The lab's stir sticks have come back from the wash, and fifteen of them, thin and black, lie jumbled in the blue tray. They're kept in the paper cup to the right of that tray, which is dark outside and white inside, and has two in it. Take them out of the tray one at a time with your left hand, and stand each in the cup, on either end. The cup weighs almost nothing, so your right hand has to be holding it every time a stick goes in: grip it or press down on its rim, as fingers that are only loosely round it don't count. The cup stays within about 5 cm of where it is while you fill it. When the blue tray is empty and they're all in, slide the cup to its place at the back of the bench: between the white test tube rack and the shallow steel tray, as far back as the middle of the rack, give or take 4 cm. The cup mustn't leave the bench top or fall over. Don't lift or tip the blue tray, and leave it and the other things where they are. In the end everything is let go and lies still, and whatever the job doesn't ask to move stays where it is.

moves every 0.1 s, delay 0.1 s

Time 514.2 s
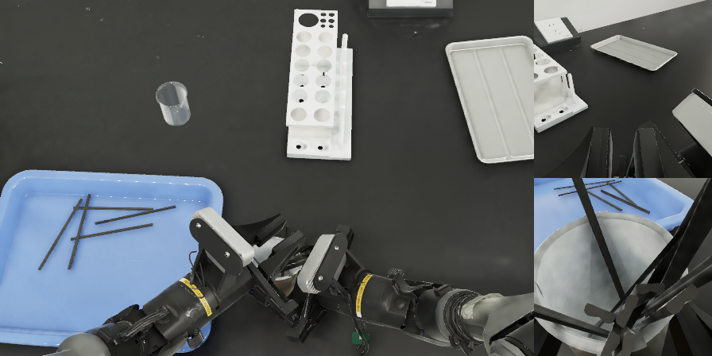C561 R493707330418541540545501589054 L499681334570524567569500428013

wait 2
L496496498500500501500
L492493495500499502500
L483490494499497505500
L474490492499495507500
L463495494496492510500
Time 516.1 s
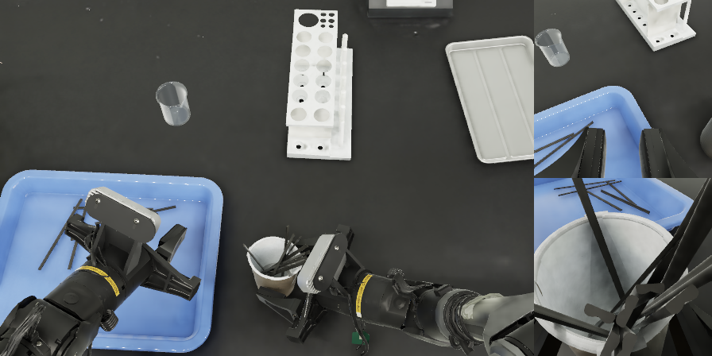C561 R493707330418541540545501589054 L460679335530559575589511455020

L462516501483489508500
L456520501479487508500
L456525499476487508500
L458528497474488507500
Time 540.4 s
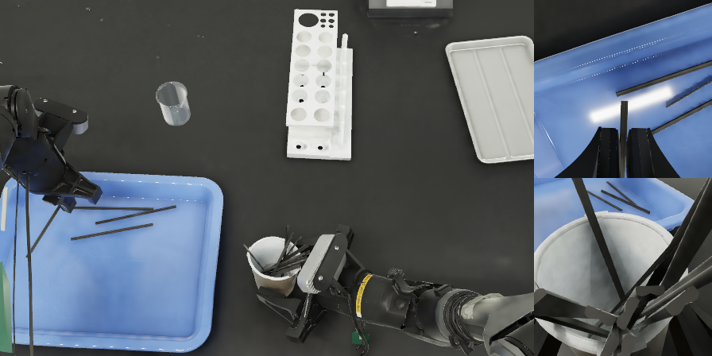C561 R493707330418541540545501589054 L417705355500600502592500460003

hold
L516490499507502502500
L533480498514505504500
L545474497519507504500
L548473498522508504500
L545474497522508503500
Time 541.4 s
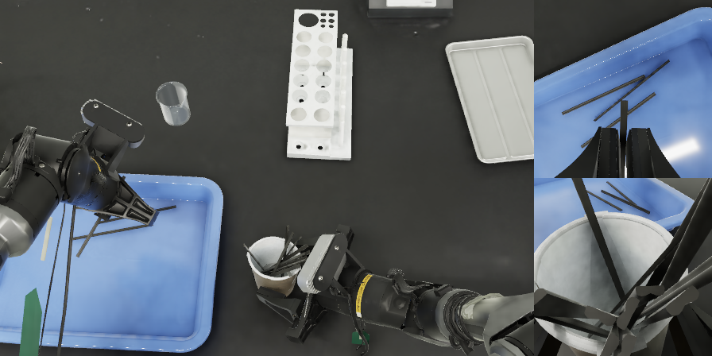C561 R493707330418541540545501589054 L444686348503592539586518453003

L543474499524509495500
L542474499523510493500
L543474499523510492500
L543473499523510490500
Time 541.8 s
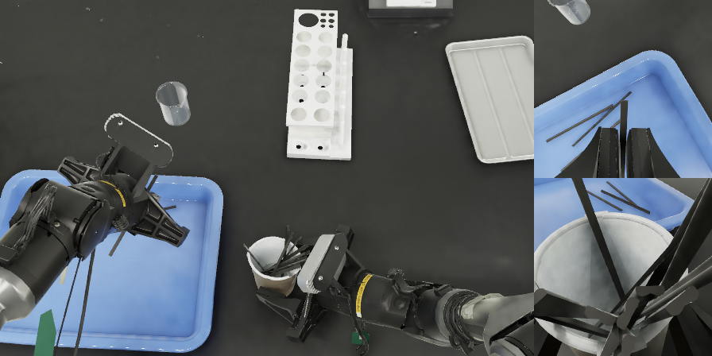C561 R493707330418541540545501589054 L456678344514581557584522450003

L545473499523510489500
L545472500522511487500
L547472499521512486500
L548472499520512485500
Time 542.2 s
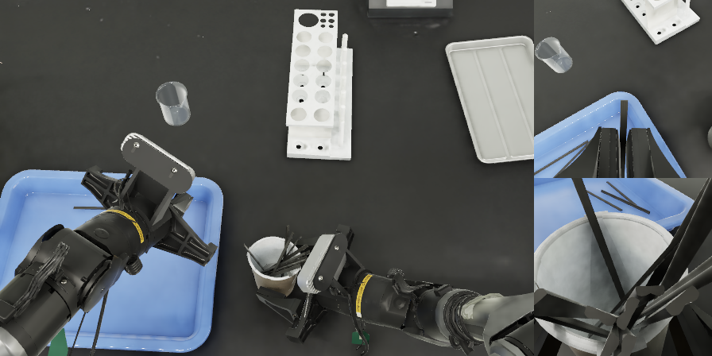C561 R493707330418541540545501589054 L468670340528566570582521446003

L549472499519512483500
L537479502515510488500
L538479501514510487500
L543478500514511485500
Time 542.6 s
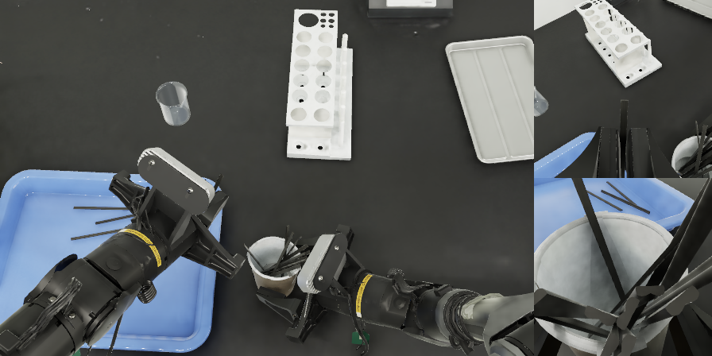C561 R493707330418541540545501589054 L477665338541554574580518443003

L537481501512510487500
L541482501511511485500
L546484501511512483500
L541488501509512486500
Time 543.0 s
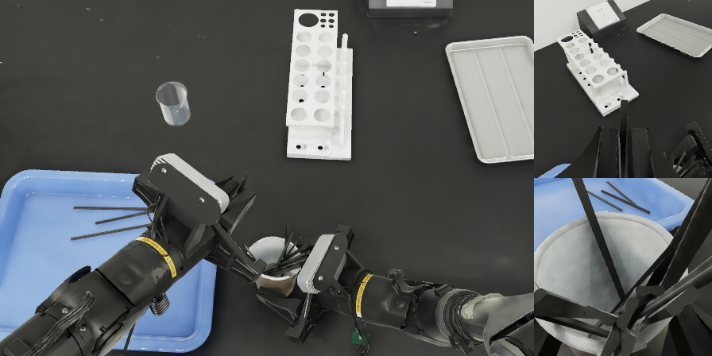C561 R493707330418541540545501589054 L486660337552542574578512438003

L540503501505512486500
L540516501502512486500
L537518501501511487500
L525524498502508491500
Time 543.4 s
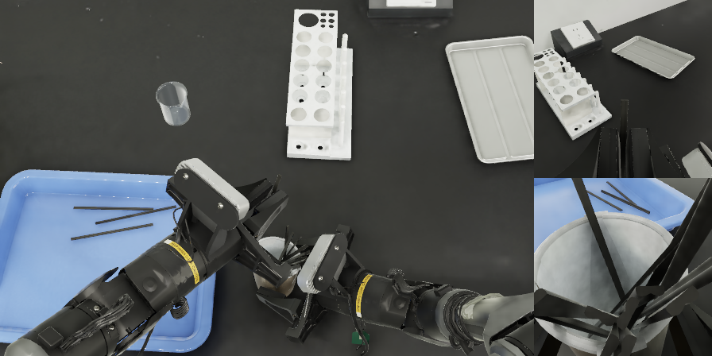C561 R493707330418541540545501589054 L497665337564534569573502432003

L515527496504506493500
L510528495505505495500
L507524497506504495500
L507517498506503495500
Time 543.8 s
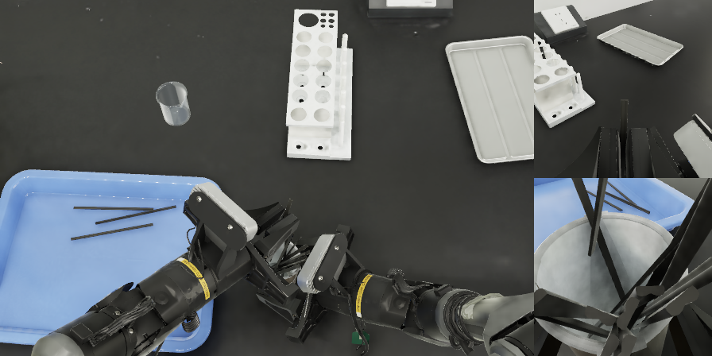C561 R493707330418541540545501589054 L497676335566535566571500430003

L507511499506503495500
L506507499506503495500
L507503500506503495500
L506501501506502495500
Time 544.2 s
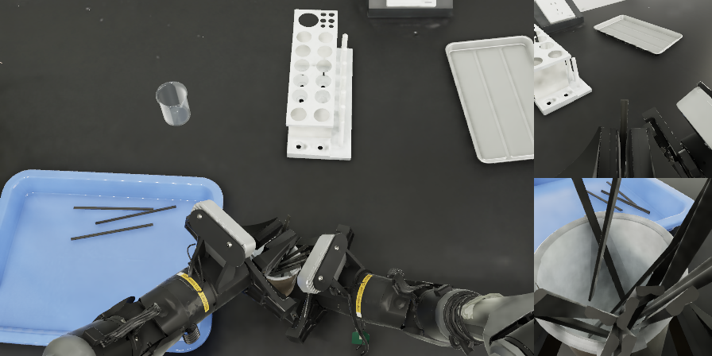C561 R493707330418541540545501589054 L497682333567535566570499429003

L506500501506502495500
L506500501506502495500
L506501501506502496500
L505501501506502496500
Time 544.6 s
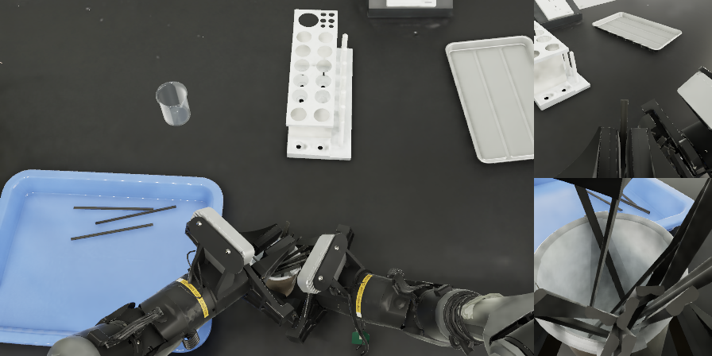C561 R493707330418541540545501589054 L497685333567534566570499429003

L505499501506502495500
L506496502506502495500
L507494502506502495500
L507493503506502496500
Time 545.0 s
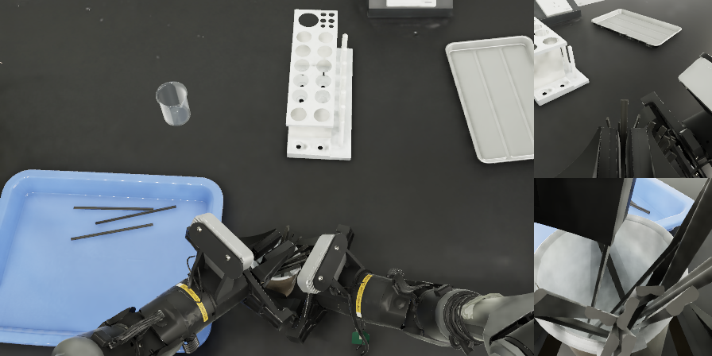C561 R493707330418541540545501589054 L497686332568534565570499428003

L506492503506501496500
L506492503505501496500
L506492503505501495500
L506492502505502495500
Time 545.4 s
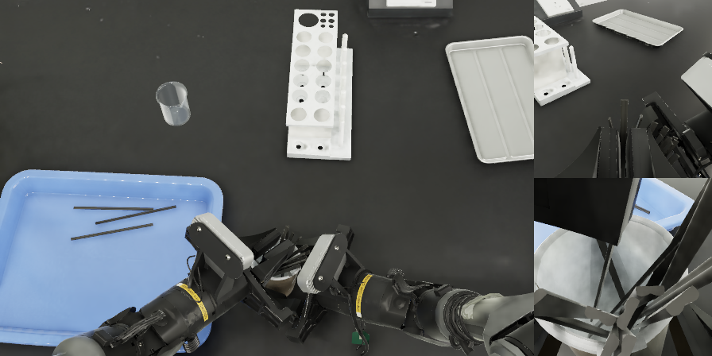C561 R493707330418541540545501589054 L496687333567534566570500429003

L506491501505502496500
L504492500504501497500
L502494500503501498500
L501497500
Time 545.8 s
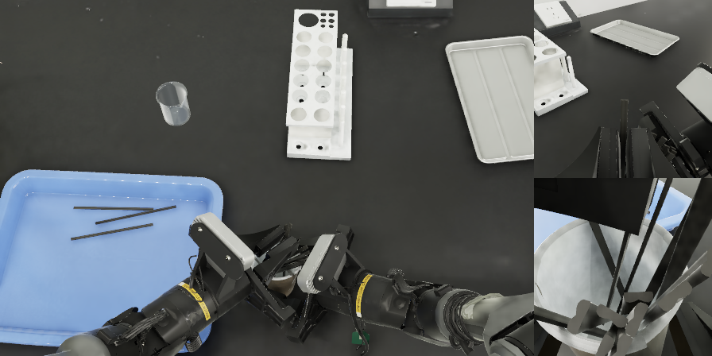C561 R493707330418541540545501589054 L498685333569529566569500428003

hold
hold
hold
hold
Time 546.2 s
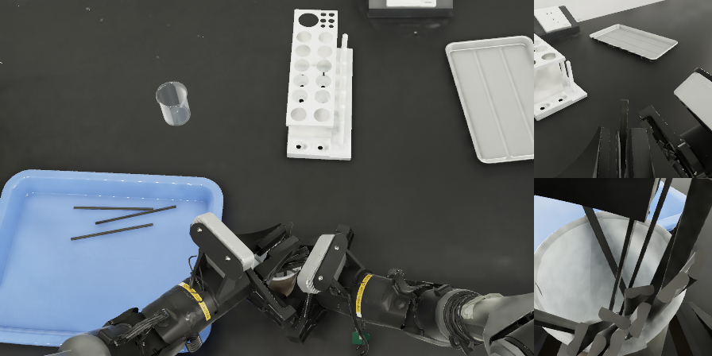C561 R493707330418541540545501589054 L498684333570528566569500428003

hold
L500500499499500500514
L501500499499500500509
hold
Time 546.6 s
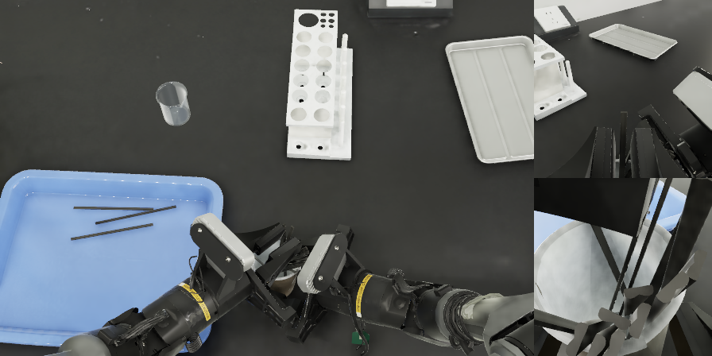C561 R493707330418541540545501589054 L498684333570528566569500427014

hold
hold
hold
hold
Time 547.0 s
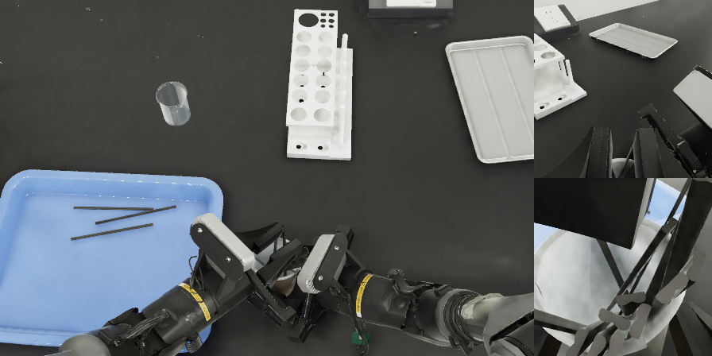C561 R493707330418541540545501589054 L498685333570528566569500427013

L496495498498498499500
L493492496496497497500
L484489496491493495500
L476490496488490494500
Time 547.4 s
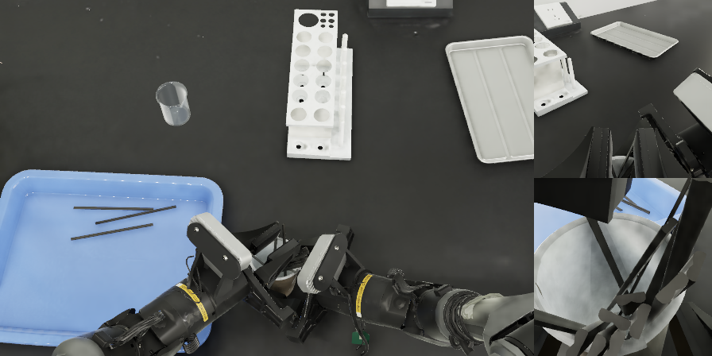C561 R493707330418541540545501589054 L496683332569530567571496429013

L469493499485486494500
L465497502483484494500
L464500505482482493508
L464503506482482493508
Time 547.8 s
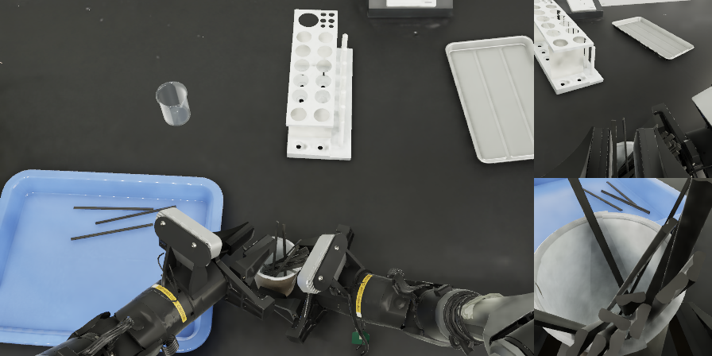C561 R493707330418541540545501589054 L488680332561536571579482441014

L465504507482482493500
L467505508483482493500
L469504509483482493500
L470502509484482493500
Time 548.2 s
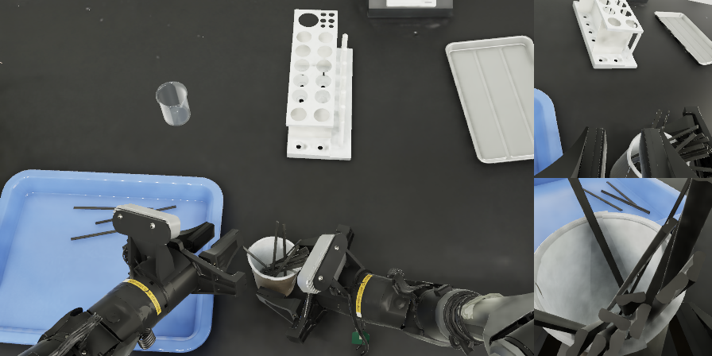C561 R493707330418541540545501589054 L477681333549546574587467463020

L470502509485481493500
L471504509485482494500
L471505508485482494500
L472506508484481493500
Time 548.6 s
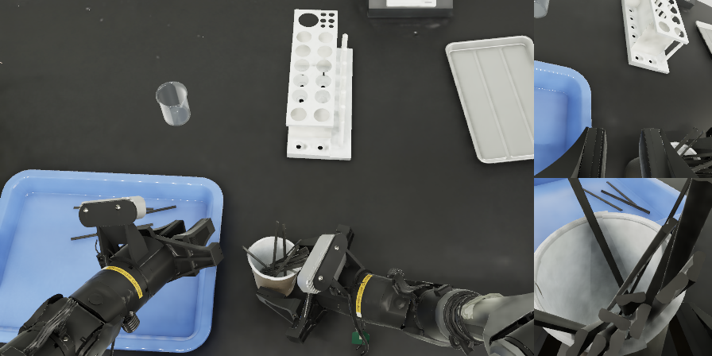C561 R493707330418541540545501589054 L467682336536557574589455491020

L472507508484481493500
L472507507485481493500
L473509506485481494500
L473511506484481494500
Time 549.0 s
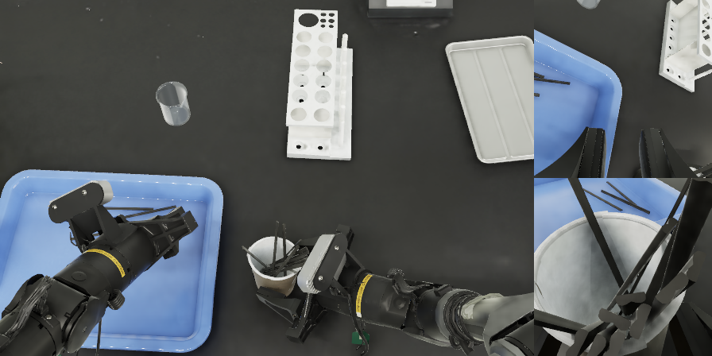C561 R493707330418541540545501589054 L459682338526565571583447518020

L473513506483482495500
L473515506483482496500
L474516504483481495500
L474517503482480495500
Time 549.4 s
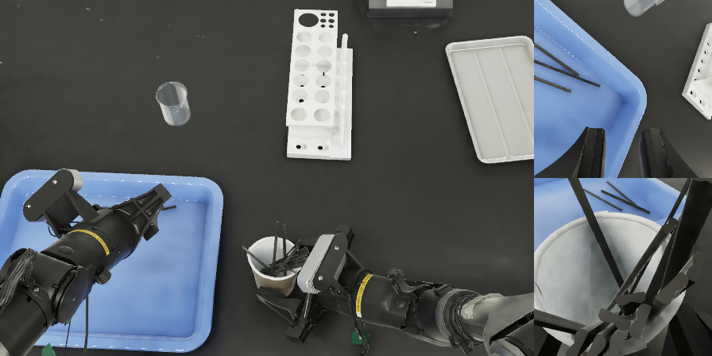C561 R493707330418541540545501589054 L451684341517574565572446543020

L473517503482481495500
L473517502482481496500
L474518501482481496500
L474518500482480495500
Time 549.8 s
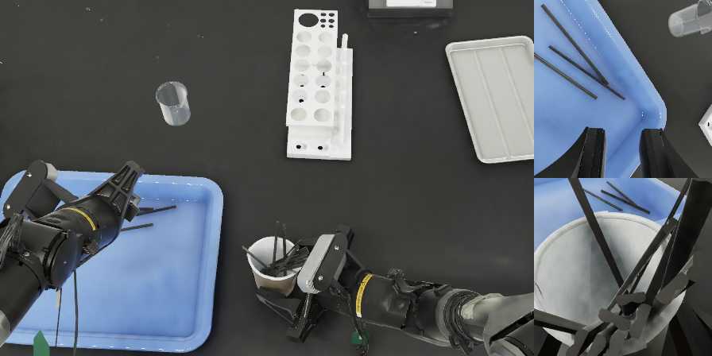C561 R493707330418541540545501589054 L443686343509582556557450565020

L474518500482480495500
L475518499481480495500
L475519497481480495500
L476519495481480495500
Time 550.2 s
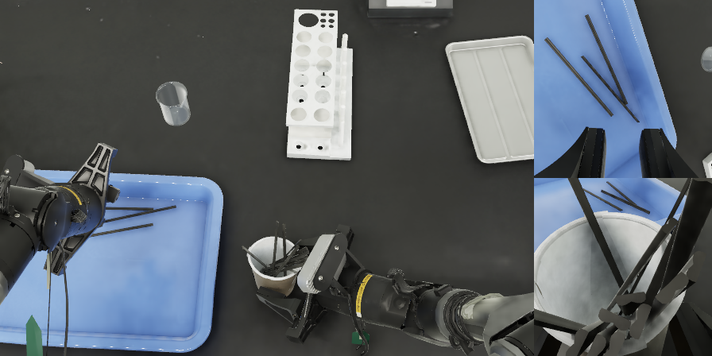C561 R493707330418541540545501589054 L437689346503588547540456580020

L476519494481480495500
L477519494480480495500
L477520493479480495500
L478521492479480495500
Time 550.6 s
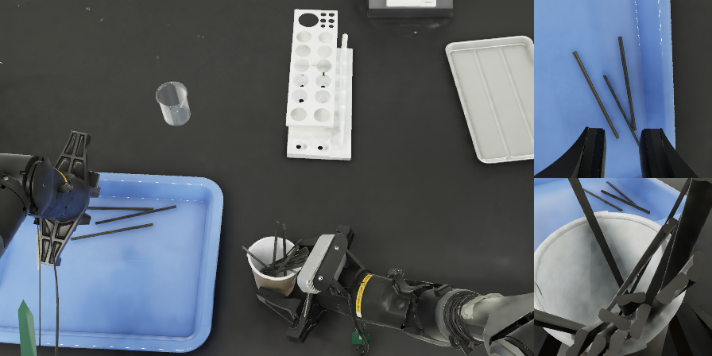C561 R493707330418541540545501589054 L430693349500595532516468594020

L480521490480482496500
L483519488481484496500
L487516486482487497500
L492511485485491498500
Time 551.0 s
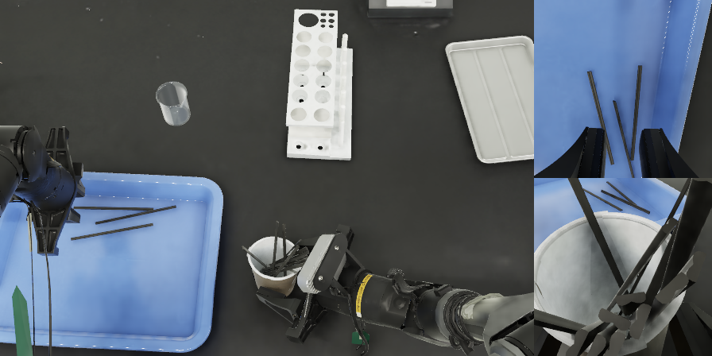C561 R493707330418541540545501589054 L425698350499598521499479598020

L494510483486493498500
L495511483486494498500
L495512483486493498500
L495512482485493498500
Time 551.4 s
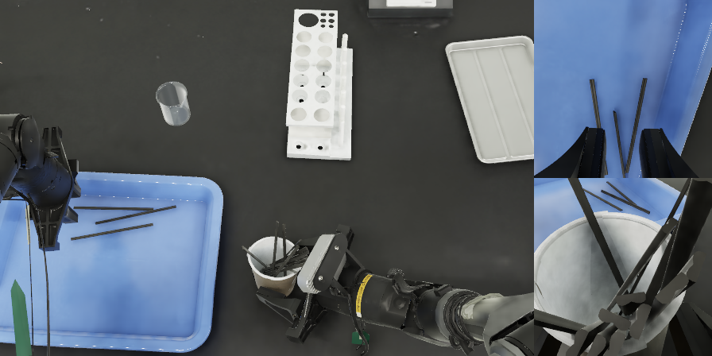C561 R493707330418541540545501589054 L423700351500599515491485598020

L496511482485493498500
L496509482486494498500
L498506481488496499500
L499503481490498499500
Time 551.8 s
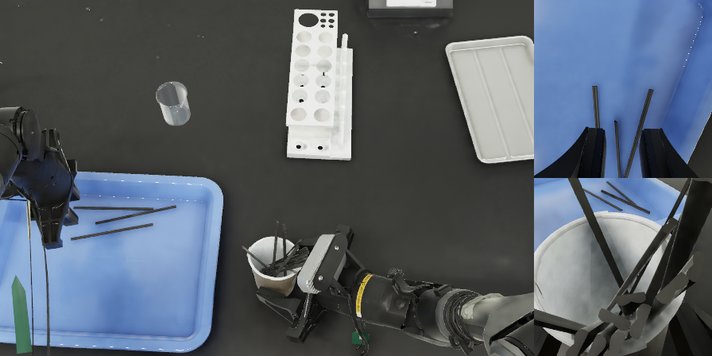C561 R493707330418541540545501589054 L422703352500600509485491598020

L499502481490499499500
L499502481490499499500
L499502480491499500500
L499501482492500500500
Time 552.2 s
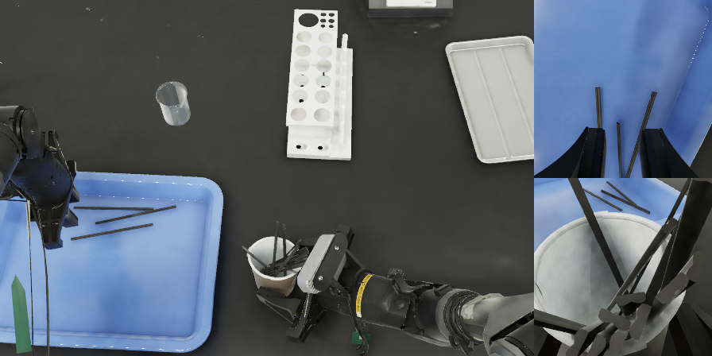C561 R493707330418541540545501589054 L422704351500600507483493598020

L500501486494500500500
L499501489495500500500
L499500493497500500500
L499500496
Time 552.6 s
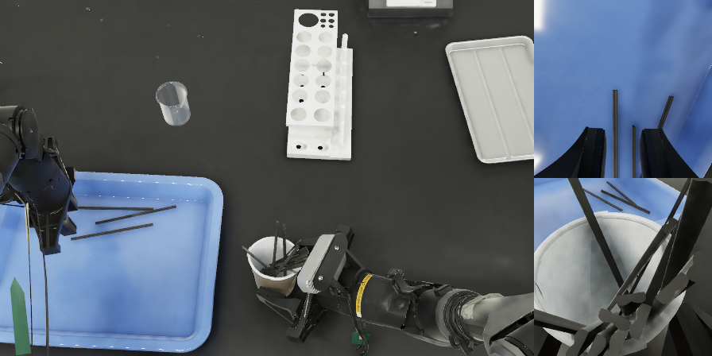C561 R493707330418541540545501589054 L422704348501600502483499599020

L500500498
hold
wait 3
L498515499
L497530498
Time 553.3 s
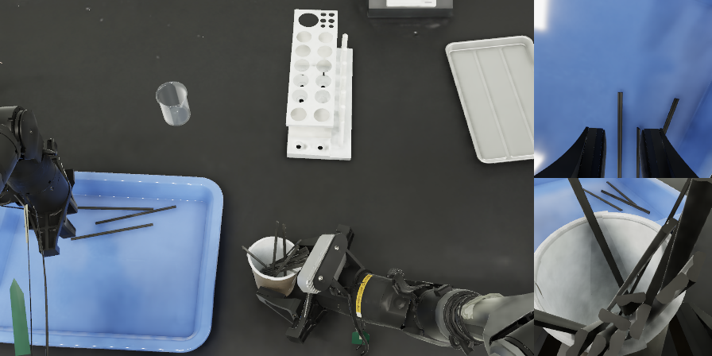C561 R493707330418541540545501589054 L422704347501600500483500599020

L497529500
L497528503
L498526504
L499523504
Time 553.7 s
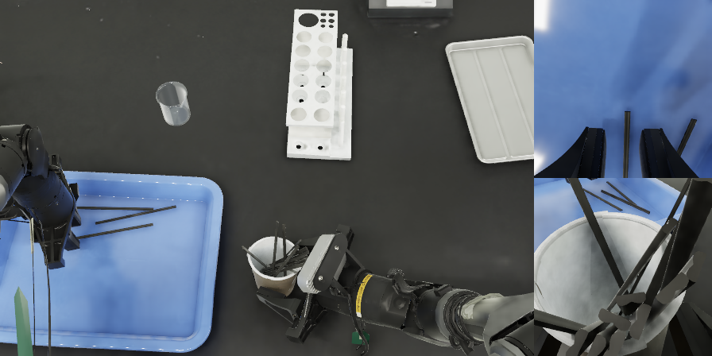C561 R493707330418541540545501589054 L421713346501600500482500598020

L499519503
L499512503501501500495
L499507503501501500495
L499506503500501500495
